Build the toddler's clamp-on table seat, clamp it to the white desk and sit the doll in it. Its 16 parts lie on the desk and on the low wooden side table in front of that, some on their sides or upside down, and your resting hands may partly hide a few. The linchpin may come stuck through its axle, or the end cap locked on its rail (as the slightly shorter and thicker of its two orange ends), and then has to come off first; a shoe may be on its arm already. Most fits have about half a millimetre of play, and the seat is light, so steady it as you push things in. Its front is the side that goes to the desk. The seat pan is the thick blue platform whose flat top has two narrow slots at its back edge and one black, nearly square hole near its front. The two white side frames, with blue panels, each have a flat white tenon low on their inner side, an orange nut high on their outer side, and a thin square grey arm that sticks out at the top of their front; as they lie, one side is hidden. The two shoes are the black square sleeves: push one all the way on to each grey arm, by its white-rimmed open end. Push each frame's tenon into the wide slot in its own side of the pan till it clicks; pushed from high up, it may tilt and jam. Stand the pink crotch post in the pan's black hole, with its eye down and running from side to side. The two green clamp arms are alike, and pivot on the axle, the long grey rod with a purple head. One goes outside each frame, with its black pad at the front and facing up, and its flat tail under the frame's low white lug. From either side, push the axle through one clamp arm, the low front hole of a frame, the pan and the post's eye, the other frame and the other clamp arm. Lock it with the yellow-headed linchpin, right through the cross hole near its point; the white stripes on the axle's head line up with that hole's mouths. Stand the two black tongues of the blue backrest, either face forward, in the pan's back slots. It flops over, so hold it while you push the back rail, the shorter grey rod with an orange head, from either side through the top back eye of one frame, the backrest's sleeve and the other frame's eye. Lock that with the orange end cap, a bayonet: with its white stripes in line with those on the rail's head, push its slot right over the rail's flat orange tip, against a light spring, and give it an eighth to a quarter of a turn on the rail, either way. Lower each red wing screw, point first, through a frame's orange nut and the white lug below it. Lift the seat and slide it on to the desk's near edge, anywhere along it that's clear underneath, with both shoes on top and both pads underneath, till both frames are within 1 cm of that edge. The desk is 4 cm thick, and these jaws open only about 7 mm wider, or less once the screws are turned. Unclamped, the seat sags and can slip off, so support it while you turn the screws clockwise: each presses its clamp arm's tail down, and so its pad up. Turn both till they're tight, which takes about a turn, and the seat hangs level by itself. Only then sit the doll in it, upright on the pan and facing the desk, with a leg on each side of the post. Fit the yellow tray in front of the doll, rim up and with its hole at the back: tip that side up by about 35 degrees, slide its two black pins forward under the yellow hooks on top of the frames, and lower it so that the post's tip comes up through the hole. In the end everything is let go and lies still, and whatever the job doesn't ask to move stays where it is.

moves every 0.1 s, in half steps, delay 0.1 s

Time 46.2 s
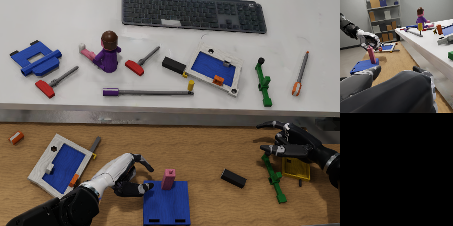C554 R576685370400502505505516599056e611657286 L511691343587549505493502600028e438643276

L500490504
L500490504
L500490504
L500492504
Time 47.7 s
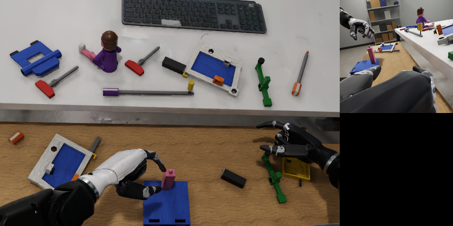C554 R576685370400502505505516599056e611657286 L514674333582556494519482596031e430633276

L498468468523522520500
L494478473522520524500
L492484475522518526500
L487492483522516526500e488482497
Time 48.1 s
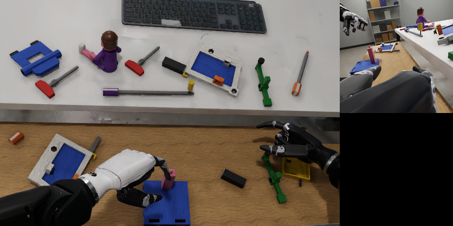C554 R576685370400502505505516599056e611657286 L515668327572569492538471588031e425627277

L485500487522514528500e490488493
L480508495520508528500
L478514498520506530500
L476522504518504531500
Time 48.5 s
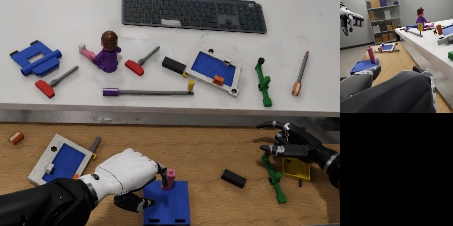C554 R576685370400502505505516599056e611657286 L512669324556583498552467579032e424624277

L477522512518504531500
L470528520518500531500e507516490
L464532525518498533500e509526483
L462538525514492531500
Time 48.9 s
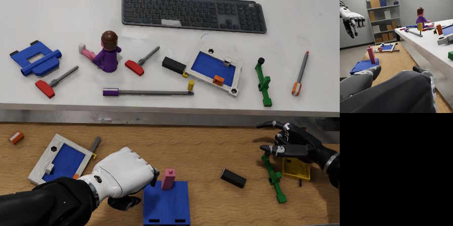C554 R576685370400502505505516599056e611657286 L506673327534594509562471573032e424624277

L460540527512490531500
L458538531512490531500
L458538531512490533500e519536487
L453536535512488533500e521544482
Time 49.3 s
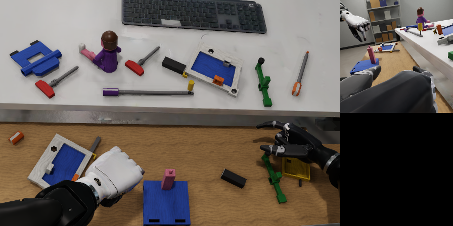C554 R576685370400502505505516599056e611657286 L496681333510598519563479575032e425627277

L456540527508484529500
L452540523506484529500
L452532527508482531500
L450528524510482531500e527540484
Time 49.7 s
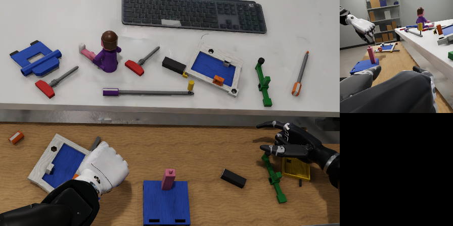C554 R576685370400502505505516599056e611657286 L486688339484595526559488580032e429633275

L452528521508482529500e529542482
L451528514506480529500
L455522513506482527500
L475512508505490514500
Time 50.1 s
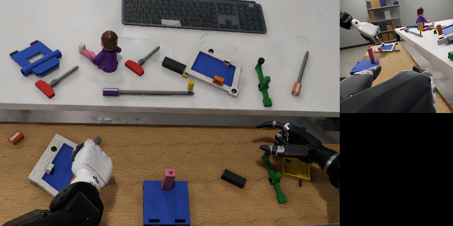C554 R576685370400502505505516599056e611657286 L475692344460587528550496586032e434640273

L477506508505490514500e524534476
L471502510507488519500e530540470
L474510500505486514500
L486510497501492508500
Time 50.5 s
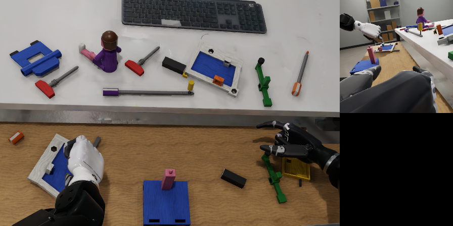C554 R576685370400502505505516599056e611657286 L468692346447580528544497590032e437644271

L490504501502494506500
L486496505505492508500e524528476
L486496505505492508500e530534470
L490506495502492506500
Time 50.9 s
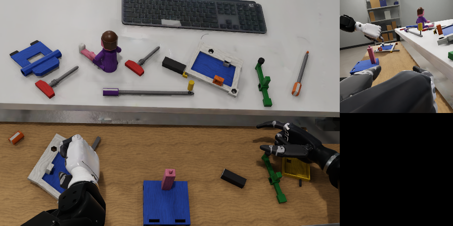C554 R576685370400502505505516599056e611657286 L465692347440575528540498592032e440647269

L490506495502494506500
L488500501503494508500
L490498501504494506500e528526476
Le526524476
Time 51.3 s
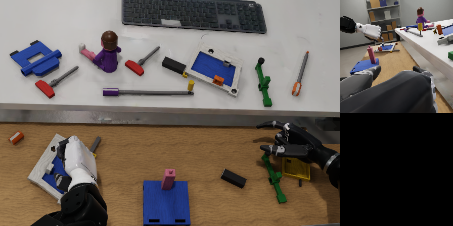C554 R576685370400502505505516599056e611657286 L462692347435571526536499593032e443650266

L504508494
L504506498
L504502502
hold
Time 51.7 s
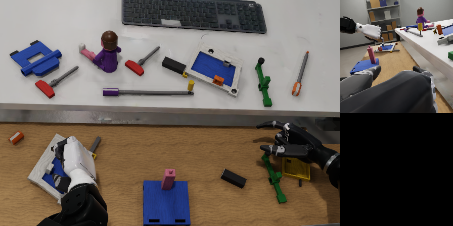C554 R576685370400502505505516599056e611657286 L462692346435571525534499594032e446653264

hold
hold
hold
hold
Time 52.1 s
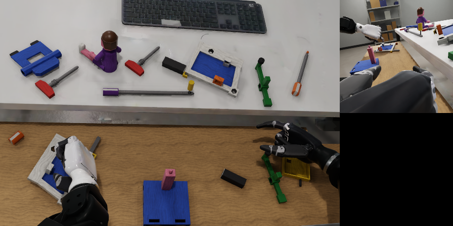C554 R576685370400502505505516599056e611657286 L462692347435571525535498594032e446653264

L488512503
L479522509
L475524506
L484518505e515512483
L486514505500500500500e519516481
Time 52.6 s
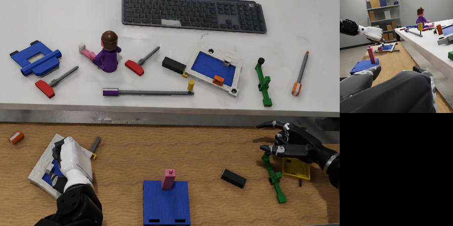C554 R576685370400502505505516599056e611657286 L459696348435571526535498594032e446653264

L490518499
L490516497
L490512501
L490510503
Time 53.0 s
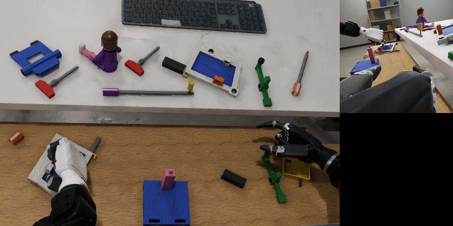C554 R576685370400502505505516599056e611657286 L457698349435571526535498593032e448655261

L492510503500500500483e515510491
L494508504500500500483e517512491
L500508498498498498475
L500506498498500500483
